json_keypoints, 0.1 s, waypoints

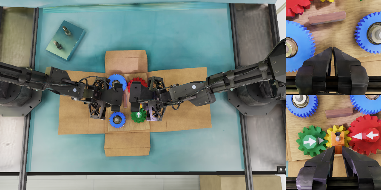R -48 -39 61, 3 45 -89, 100 -5 1, 11. L -42 94 22, -3 -36 -93, -99 11 -1, 0. Camera -160 -29 823, 18 0 -98, 0 -100 0
{"right": {"points": [-51.4, -92.9, 168.8, -63.1, -38.6, 61.3, -32.3, -40.3, 61.6]}, "left": {"points": [-38.9, 137.6, 133.3, -52.2, 95.3, 21.4, -32.3, 93.1, 21.6]}}

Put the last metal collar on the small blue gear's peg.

{"right": {"points": [-52.1, -94.1, 168.2, -68.5, -38.2, 61.2, -26.9, -40.7, 61.7]}, "left": {"points": [-39.4, 138.1, 132.3, -52.3, 97.9, 19.5, -32.4, 95.9, 19.8]}}
